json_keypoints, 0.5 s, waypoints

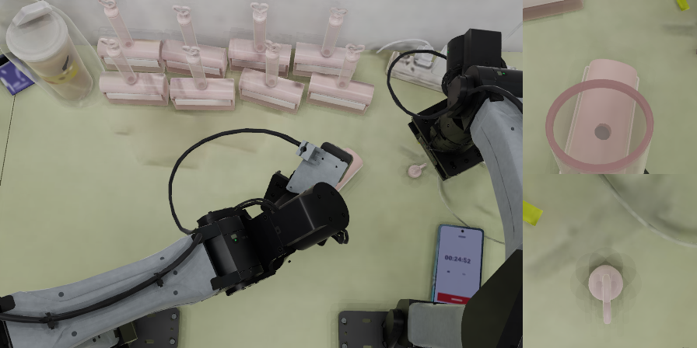R 281 -276 107, 5 -12 -99, -89 -46 0, 52. L 216 -91 143, 59 -46 -66, -52 -84 12, 19. Camera 46 -4 812, 26 1 -96, 2 -100 0
{"right": {"points": [274.2, -261.6, 226.1, 312.6, -259.2, 107.0, 249.0, -292.0, 107.3]}, "left": {"points": [145.0, -36.0, 222.8, 205.6, -107.4, 145.3, 226.1, -74.3, 140.7]}}

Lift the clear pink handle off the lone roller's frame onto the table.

{"right": {"points": [280.3, -208.4, 229.0, 312.8, -194.3, 108.9, 255.1, -237.3, 109.8]}, "left": {"points": [152.6, 19.1, 203.0, 156.9, -17.0, 87.4, 157.5, 16.6, 81.9]}}
